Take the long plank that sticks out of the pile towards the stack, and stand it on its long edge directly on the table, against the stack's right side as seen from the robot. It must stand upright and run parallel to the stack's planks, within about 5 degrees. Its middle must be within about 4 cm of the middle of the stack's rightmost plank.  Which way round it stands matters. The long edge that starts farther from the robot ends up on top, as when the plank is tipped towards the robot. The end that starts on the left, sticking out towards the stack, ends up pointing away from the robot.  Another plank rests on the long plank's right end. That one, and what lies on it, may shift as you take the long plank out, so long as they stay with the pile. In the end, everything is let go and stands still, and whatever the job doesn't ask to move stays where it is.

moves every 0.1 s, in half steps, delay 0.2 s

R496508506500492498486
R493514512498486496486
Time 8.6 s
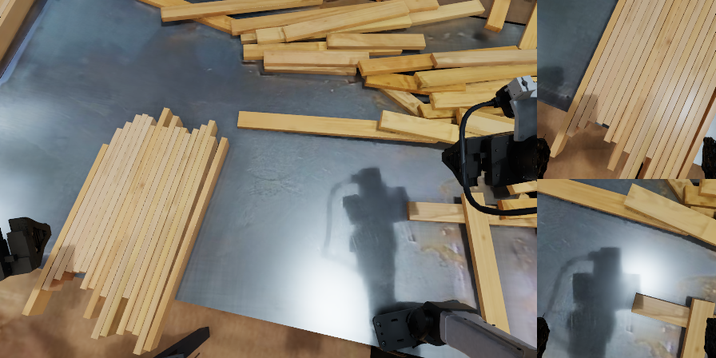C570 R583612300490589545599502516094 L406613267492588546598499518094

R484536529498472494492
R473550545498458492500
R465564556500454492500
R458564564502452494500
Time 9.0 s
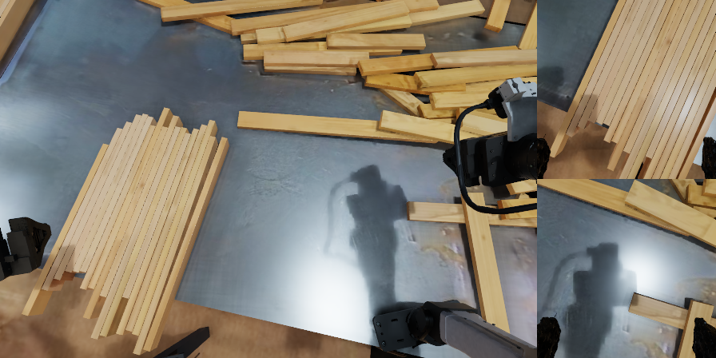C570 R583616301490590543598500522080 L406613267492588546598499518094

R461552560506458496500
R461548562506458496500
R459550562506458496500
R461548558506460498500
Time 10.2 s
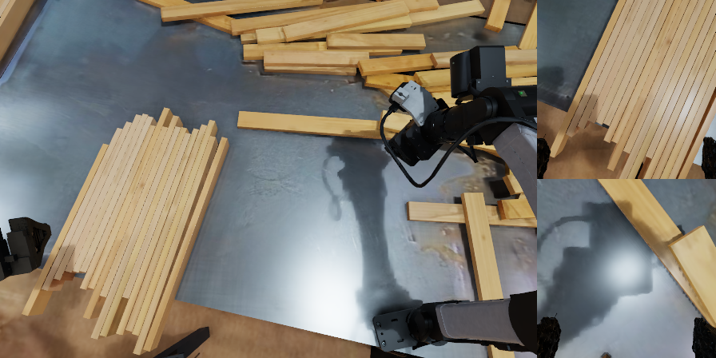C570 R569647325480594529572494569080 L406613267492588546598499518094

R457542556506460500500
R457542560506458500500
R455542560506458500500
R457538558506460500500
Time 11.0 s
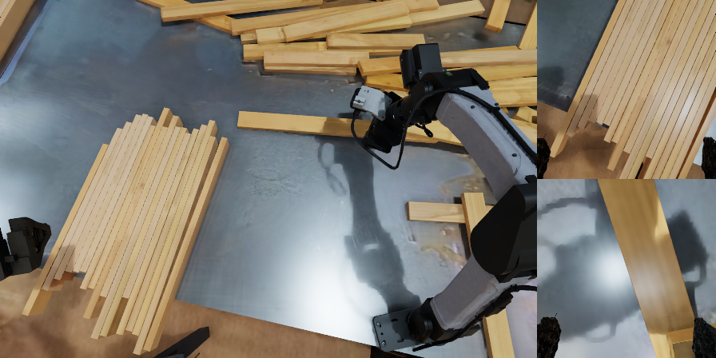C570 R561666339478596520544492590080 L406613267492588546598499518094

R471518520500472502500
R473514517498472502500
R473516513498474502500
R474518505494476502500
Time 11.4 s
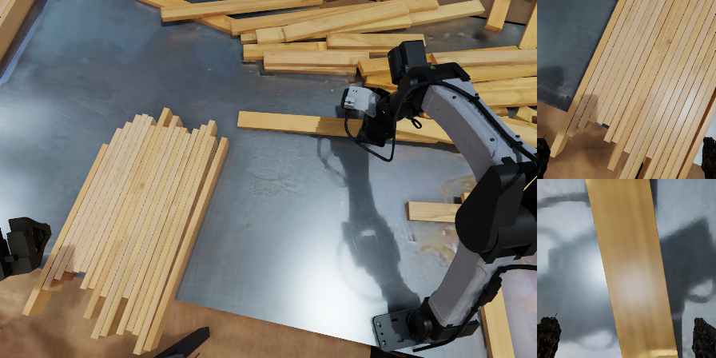C570 R558671345478596518532489594080 L406613267492588546598499518094

R476518497492478502500
R478514495492482504500
R478514491490482503500
R479516489488480501500
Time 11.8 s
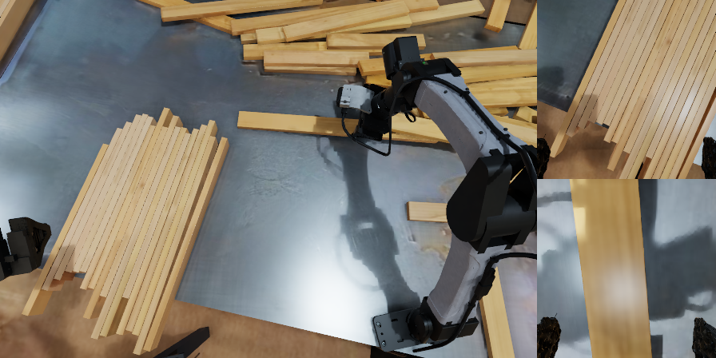C570 R557673349478596519523486596080 L406613267492588546598499518094

R479516489488482503500
R481514481486486503500
R483510475486490503500
R483508477488492503500
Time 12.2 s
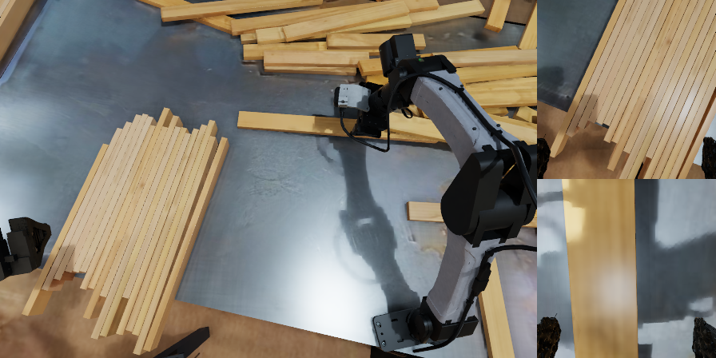C570 R556674351478596518517485597080 L406613267492588546598499518094

R483508479488494505500
R483506479488494505500
R487506481490496503500
R491506483492498504500
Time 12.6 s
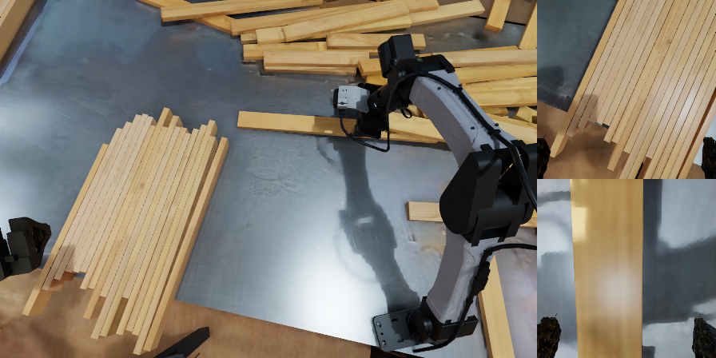C570 R555674350477596516515487598080 L406613267492588546598499518094

R497504490494498502500
R498502494
hold
hold
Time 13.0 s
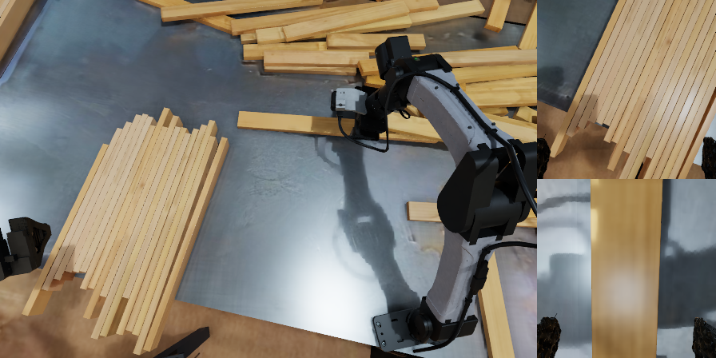C570 R554675348475596512513491599080 L406613267492588546598499518094

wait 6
R498514506
R492528508
R487546511
R483560515
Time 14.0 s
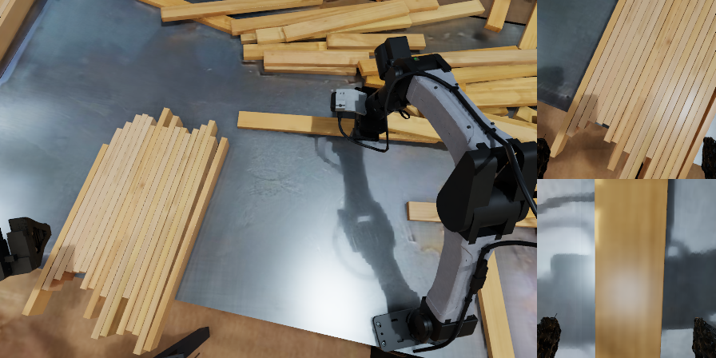C570 R554675348475596511513492599080 L406613267492588546598499518094

R485558513502502502500
R491548512
R495532510
R497520510504504502500
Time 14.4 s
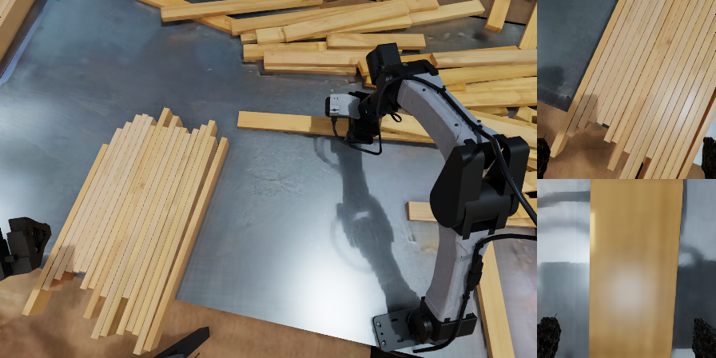C570 R552682348475596509512493599080 L406613267492588546598499518094

R498516508504504502460
R498518504502504502460
R498518502502504502460
R498516502502504502460
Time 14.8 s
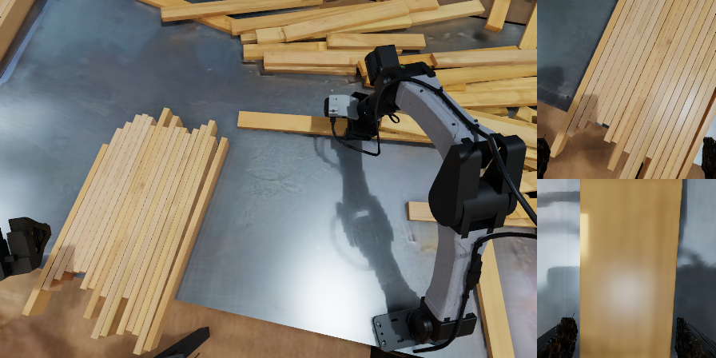C570 R551683349475596511511492599053 L406613267492588546598499518094

R498516502502504502460
R500516502500504500460
R486512503
R474510505
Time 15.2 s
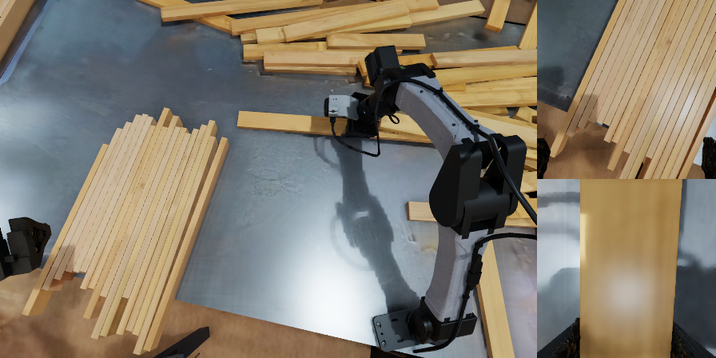C570 R551683349475596511512492599046 L406613267492588546598499518094

R456506506
R437502509500502502490
R445498513495504516490
R465482520494506528490
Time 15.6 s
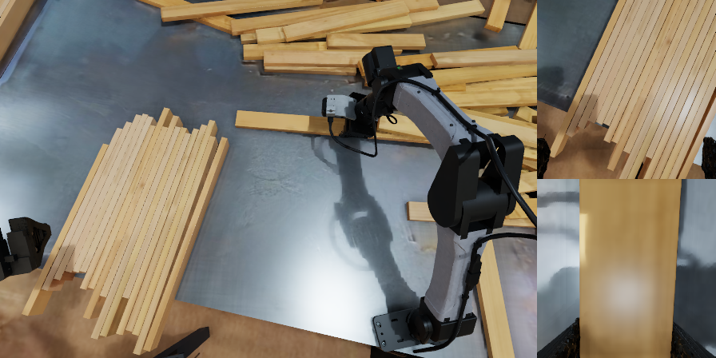C570 R548683349475596511513492599046 L406613267492588546598499518094

R476466527496510532490
R479460525496510530490
R451460521499510526490
R423466514499508522490
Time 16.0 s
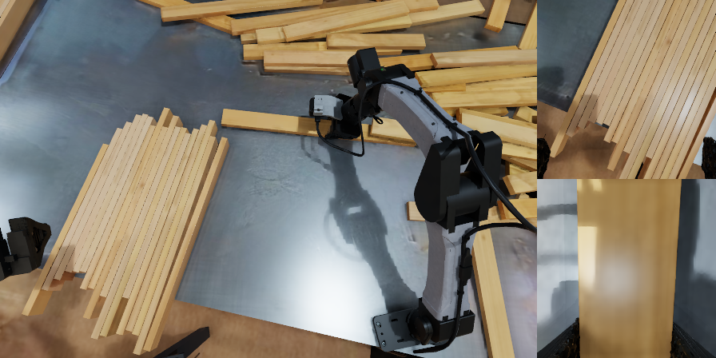C570 R541685350467594508513497599046 L406613267492588546598499518094

R431472508499506518490
R413468507501504518490
R405464509503506518490
R409462517505508518490
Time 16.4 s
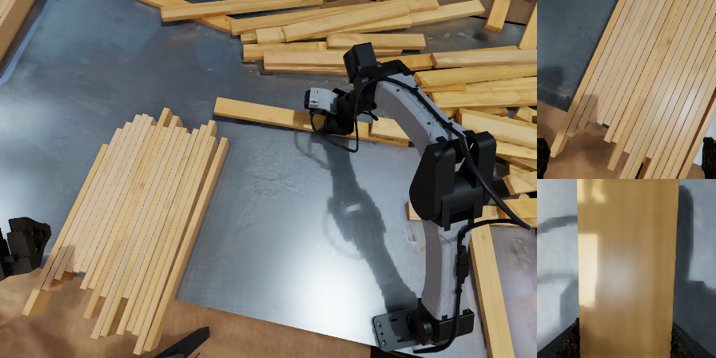C570 R533683351461592508517499599046 L406613267492588546598499518094

R403458521507510516490
R400456527509510517490
R408456531511512517490
R408452531513512517490
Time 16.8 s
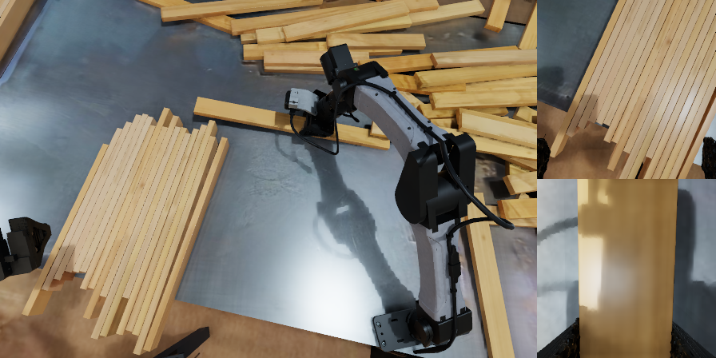C570 R520682351458591507519501598046 L406613267492588546598499518094

R408450531513514517490
R430452532513512515490
R446434531515510513490
R462418530515510511490
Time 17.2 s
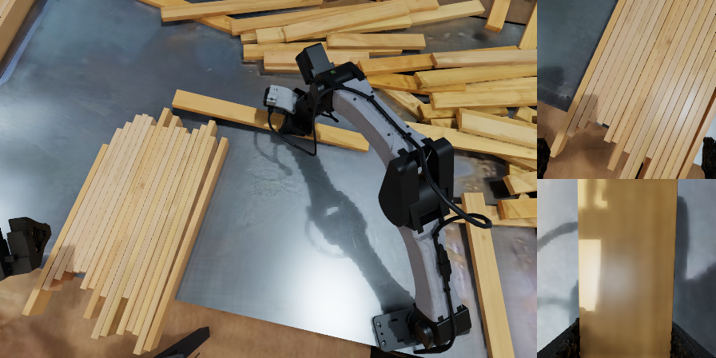C570 R508680351455589509522501598046 L406613267492588546598499518094

R478392533524508507490 L500500500500500500472
R489380525528506502490 L502500500500500500472
R497390514526506495490 L502500500500498500485
R500370504538504492490 L510504505496492496500
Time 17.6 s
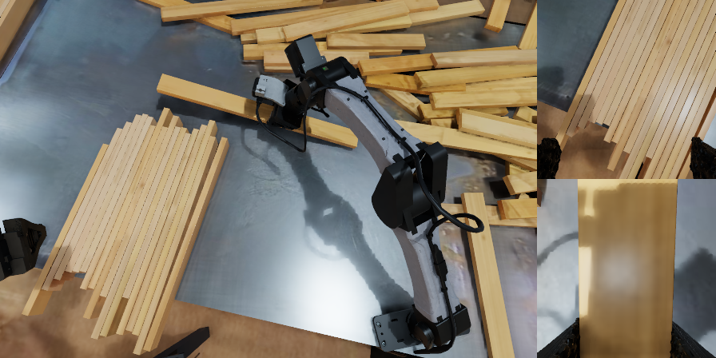C570 R502673353452586515524497597046 L406613267492588546598499518074

R498342502553504491490 L518510507494486494500
R500344508550504495490 L516508507494488494500
R495354526548502503490 L506506502494490496500
R493366526556502501490 L516514507490480491500
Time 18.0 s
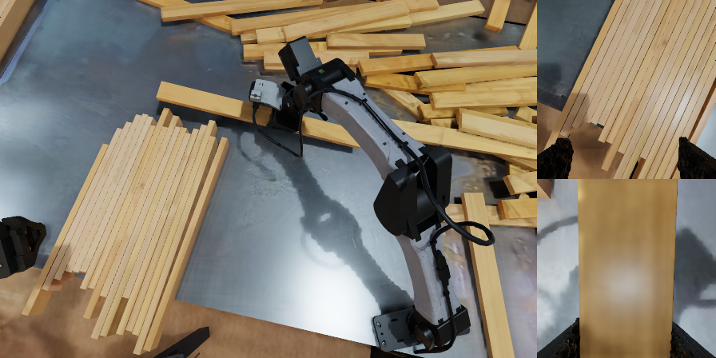C570 R502669349459589518524491597046 L408614268493589546598497520066

R498382508562502495490 L533520512485470487500
R493384484571502490490 L557528521479460483500
R475370477580500494490 L563532522477452481500
R472364504574500502490 L543520512483458485500
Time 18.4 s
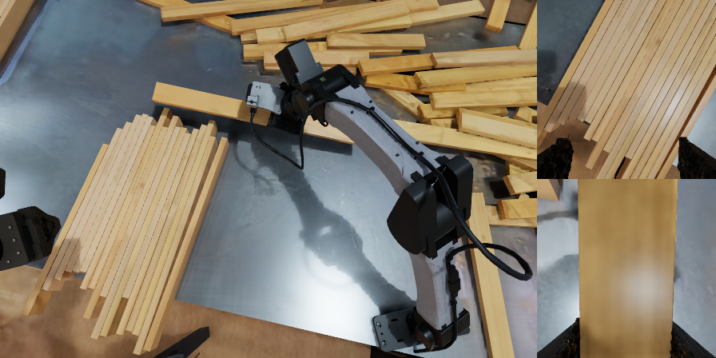C570 R503665343466589530521476595046 L414618271495592539595492529066

R475368509576504504490 L540518508485454487500
R480378505578506504490 L547518511483452487500
R494392502568510504490 L545516511485462489500
R484390493570508504490 L549524513483460487500
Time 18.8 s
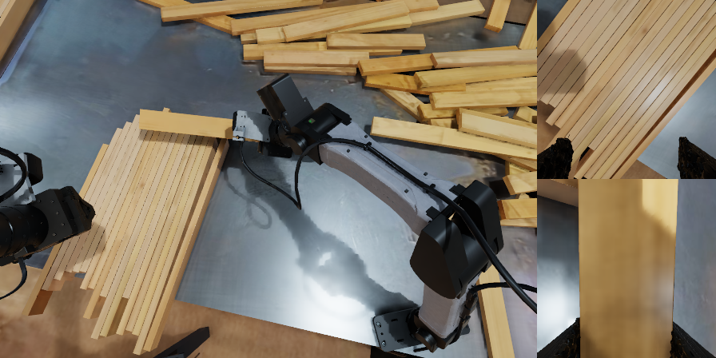C570 R499662333469583546513456589046 L423622275497595531588487547066

R473384488578506506490 L551526513481456487500
R482384497572508510490 L545518513485462489500
R480386491572508510490 L551522515483460487500
R478386491575510512490 L555524513481456485500
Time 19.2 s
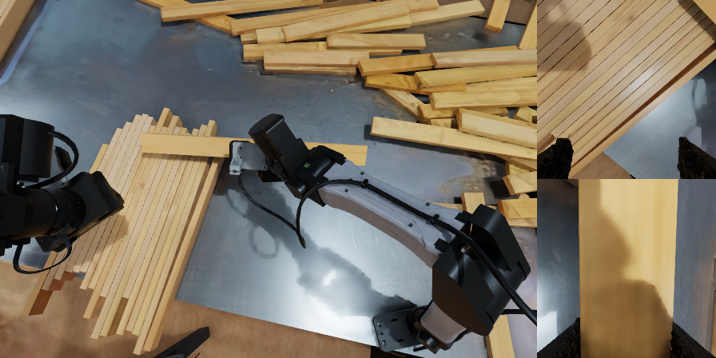C570 R497664324473578557506443582046 L432626278499597525579485559066

R486386499569512514490 L549518511483464487500
R481390487569512512490 L558524509479464483500
R481394483573512512490 L564526510477460481500
R489398485565514514490 L558520507481466483500
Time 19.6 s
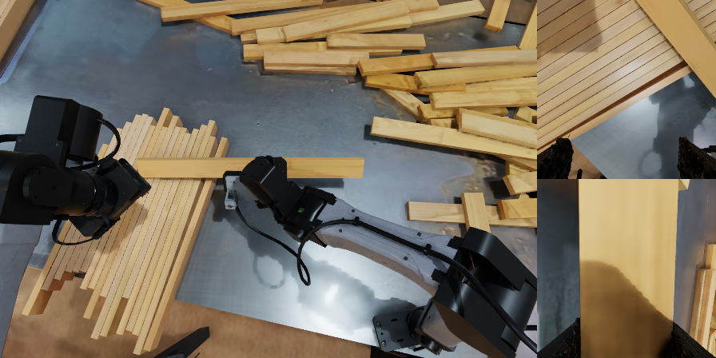C570 R494665315474567569499428569046 L440631283501598519567485573066

R491406477564512510490 L564524508477464483500
R493414474566514506490 L568526510477460481500
R499418482558514507490 L560520507479466483500
R497424478560514505490 L564526506475464481500
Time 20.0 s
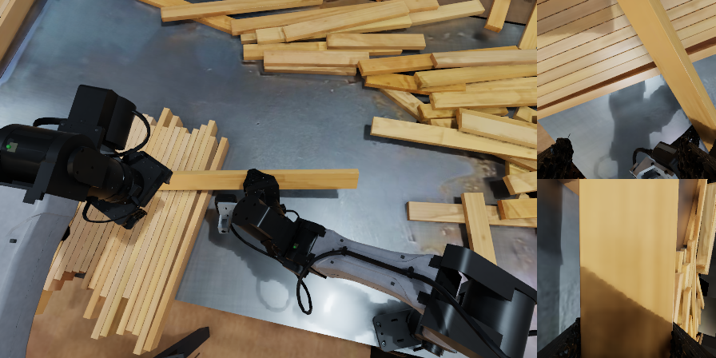C570 R490664307473551582496414552046 L449635286507599513553486584066

R499434478562514501490 L567526512475458479500
R501440478566516502490 L571526514473454476500
R503440478564514498490 L572528510471452476500
R511440487554514497490 L562524507473456476500
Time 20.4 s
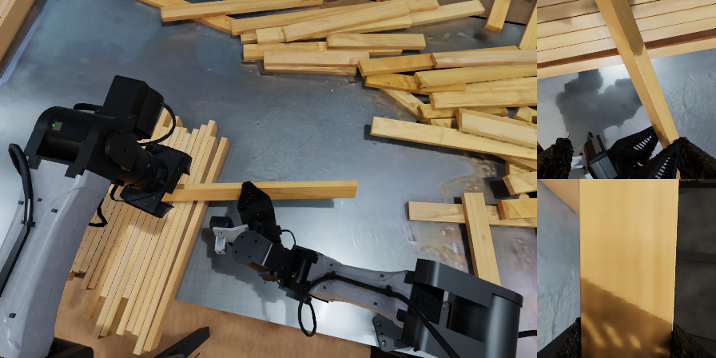C570 R488662299472531591492405530046 L459639290514599507536489593066

R516442493544516498490 L554518507477462479500
R518448501530516500490 L546526505483472483500
R520454505522516503490 L540532502487480487500
R522458507514514505490 L532532496488488491500
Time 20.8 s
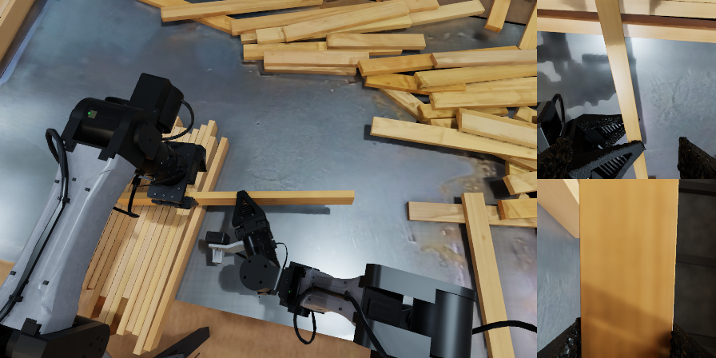C570 R485659295472510595488401507046 L468644293524597500513496599066

R524464507512514509490 L527536491488492495500
R524466507510514509490 L521534491490496497500
R522468507507516510490 L519534489490498497500
R520470507507514510490 L517530487492498498500
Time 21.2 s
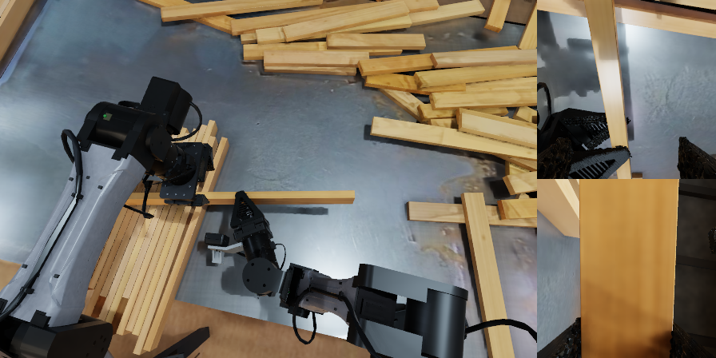C570 R485658295472508596486401504046 L471647294526596501509497600066

R514474505505510512490 L515528487492500498500
R506476502503506512490 L513518487492500498500
R502482502501502510490 L513514489494500498500
R498488502500500508490 L513516487494500498500
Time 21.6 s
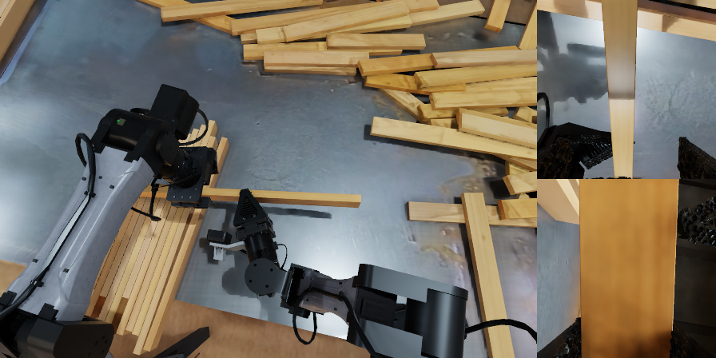C570 R488656296477505597486401502046 L472652294526596500508498600066

R496490500500498506490 L513516485492500498500
R496490500500498506490 L511508485492500498500
R496490500500498506490 L509502484494500498500
R496490500500498506490 L509502484492500498500
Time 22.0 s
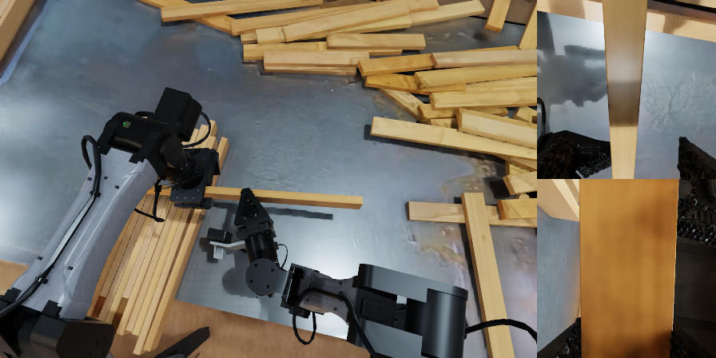C570 R489656296478504598488401502046 L472654294527596500508498600066

R496490500 L507502482492500500500
R496490500 L507500482492502500500
R496492500 L505500482492502500500
R496492500 L503500484492500500500
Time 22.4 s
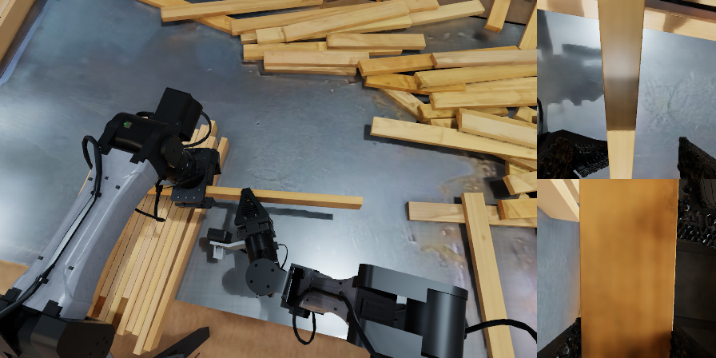C570 R489656296478504598489401502046 L473654294527596500507497600066

R496492500 L499502486494500500500
R496492500 L499502490
R498494500 L498502494
L498502494
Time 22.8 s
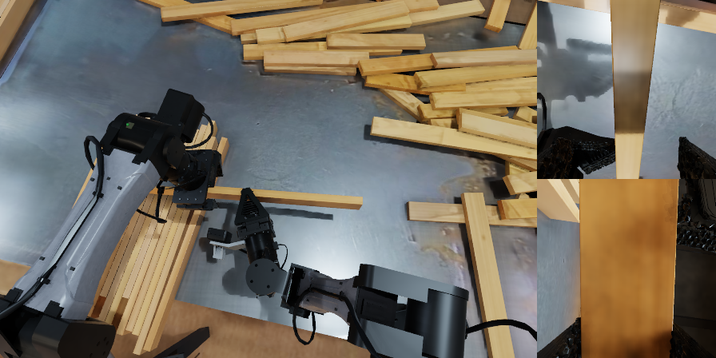C570 R489655296478504598490401502046 L474654293528596499508499600066

L498502496
hold
hold
hold
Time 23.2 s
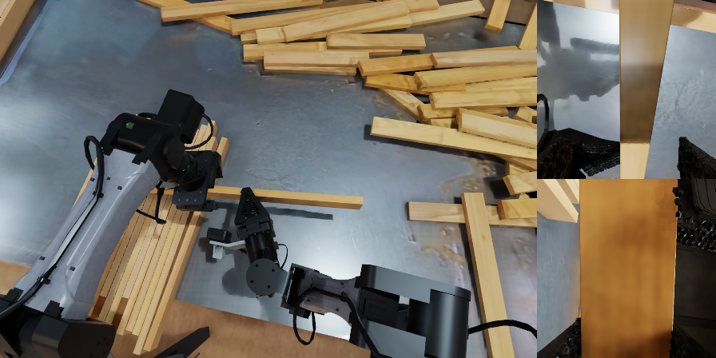C570 R489654296478504598490400502046 L474654292528596498508500600066

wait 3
L502500504
L502502508
L501504510
L503506512
L503506512500502498460
L503506512500502498460
L503506512500500500460
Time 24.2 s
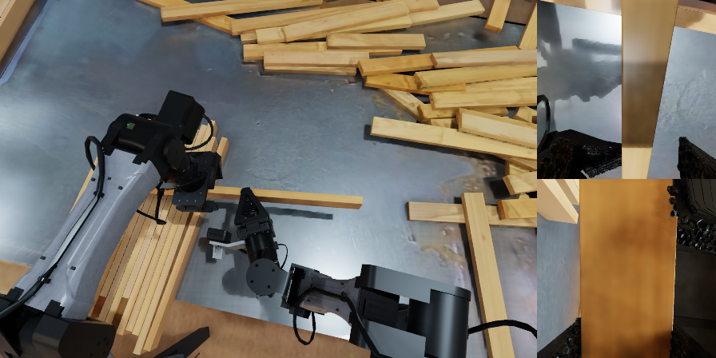C570 R488655296478504597490400502046 L474654292528596497508501600056

L501506512500500500473
L502506504496500500485
L502506506498502500485
L502506504498500500485
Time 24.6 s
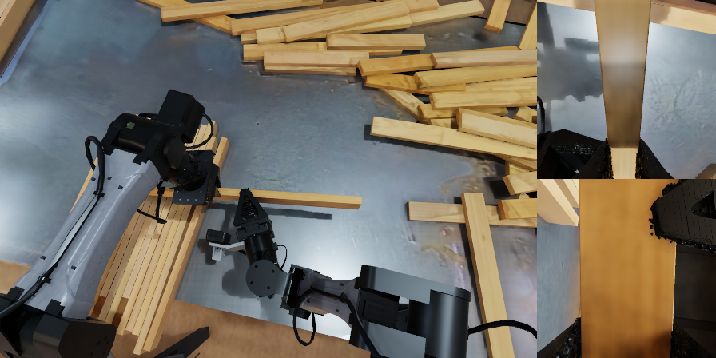C570 R488655296477504597490400502046 L474654293528596498508500600015

R500500500500502500525 L500506502
R500500500500502500525 L498504500
R500500500500500500522 L498504500
R502506500 L500494504
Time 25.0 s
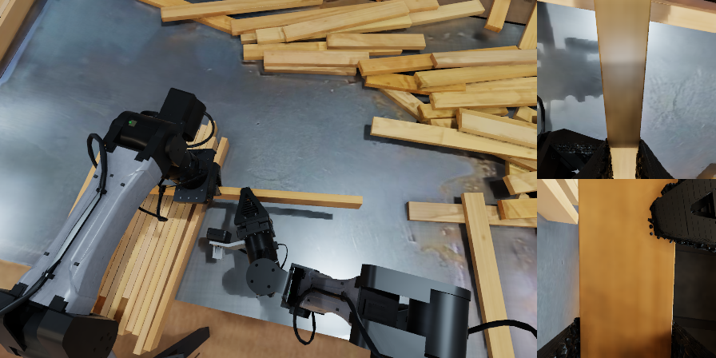C570 R488654296478504597491400502058 L474655293527596497508501600015

R502506500 L500490504
R502506500 L500490504
R502506500 L500490504
R501506482 L500490504
R500506466 L500490504
R502504436 L500492502
R507502414498502498500 L502492504
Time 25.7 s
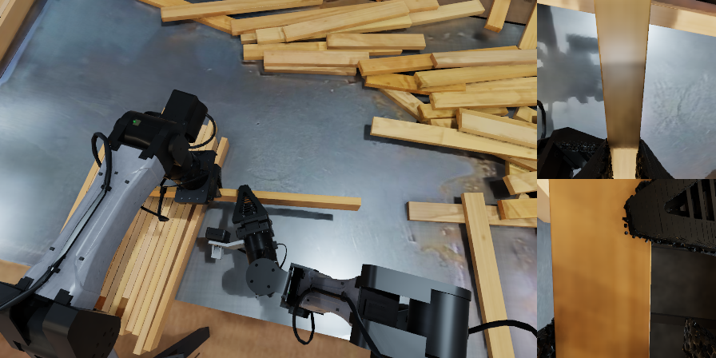C570 R488654295478503597491400501070 L474656293527596495508503600015

R532482434494508506500 L500492506
R556466465489516509500 L500492506
R580464496483522509500 L500492506
R590472507480524505500 L500492506
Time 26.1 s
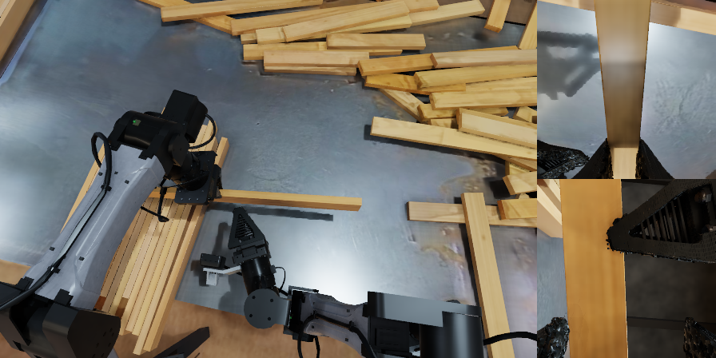C570 R486649283474502596497400502070 L474656293528596495508503600015

R590488509476524501500 L498492504
R594502511474524495500 L498494502504504500490
R597510513474524493500 L498494500504506500490
R595506513474524495500 L498494500502508500490
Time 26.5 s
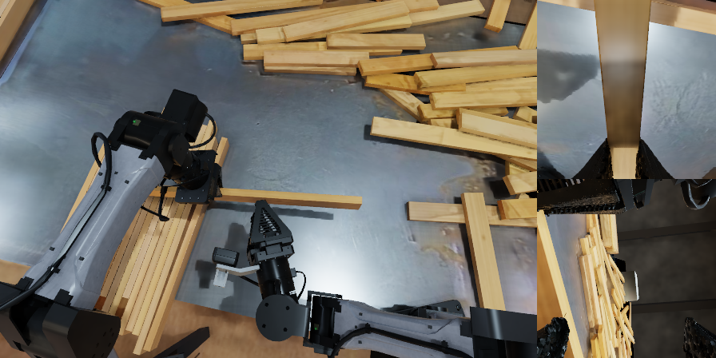C570 R497634283480507598516402510070 L474656293528596496508502600015

R575506512478520493500 L498496500502508500490
R578504510478520495500 L498498498502516500490
R586506509476520497500 L498500496502524502490
R596500509474522499500 L498502496502530502490
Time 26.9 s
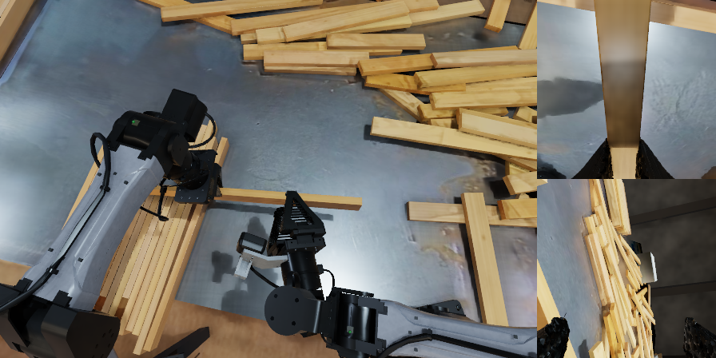C570 R509628285488517598526406520070 L474656293528596496510501599015

R600500508472522504500 L496504494502536504490
R602506506472520506500 L493514488498542506490
R596518503470518502500 L491520485496542506490
R598526503470518502500 L491528483494544508490
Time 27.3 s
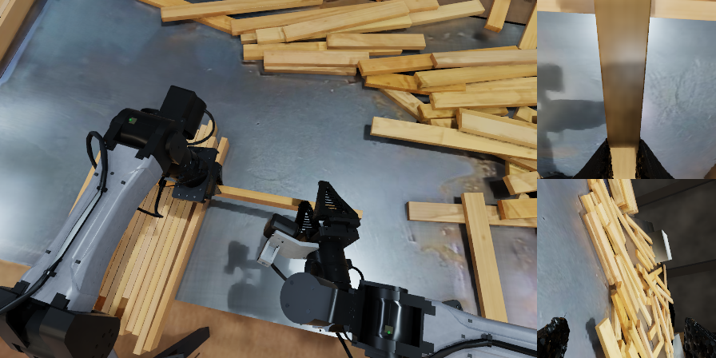C570 R521623287494525597538411525070 L474654294528596498521496598015

R596528503468518504500 L491536483492546508490
R590530501470516504500 L491540483489544509490
R590530499470516506500 L491544483489548509490
R590530499467516508500 L491546481489554511490
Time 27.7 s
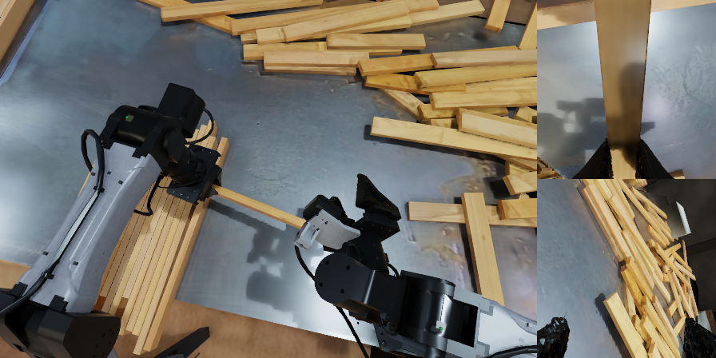C570 R537622289501537593553421531070 L473653294526596497541492591015

R576528498470512504500 L491546479491560512490
R556528495474508501500 L491546477491564512490
R527528491480500495500 L493546476489566511490
R513528491483498489500 L493544476489566511490
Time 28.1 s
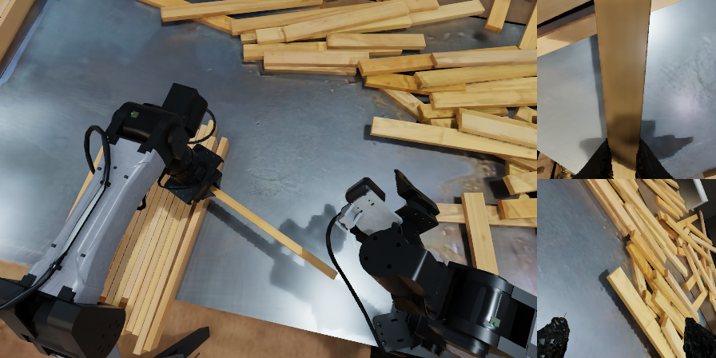C570 R549622291504545589563429533070 L471654294523597494559491580015

R508524492487498487500 L493544478489566511490
R510522495489500487500 L491544475489566511490
R512520495491502487500 L489544475489566511490
R512518497491502487500 L489544475489568513490
